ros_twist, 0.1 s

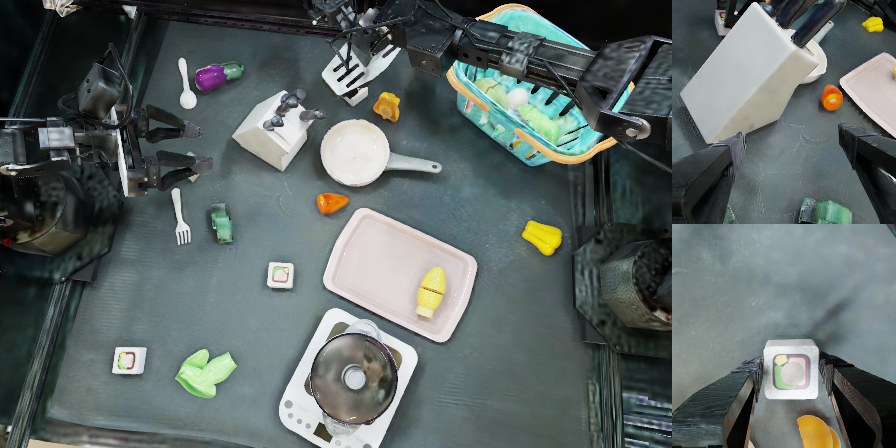R 300 18 35, 21 23 -95, 75 -66 0, 36. L 108 223 125, 35 -85 -40, -81 -49 33, 62. Camera -139 -1 699, 26 2 -96, 12 -99 1

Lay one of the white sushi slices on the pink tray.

right_twist: {linear: {x: -0.002, y: -0.006, z: 0.011}, angular: {x: -0.02, y: 0.00, z: 0.03}}
right_gripper: {position: 0.025}
left_twist: {linear: {x: 0.000, y: 0.000, z: 0.000}, angular: {x: 0.00, y: 0.00, z: 0.00}}
left_gripper: {position: 0.062}
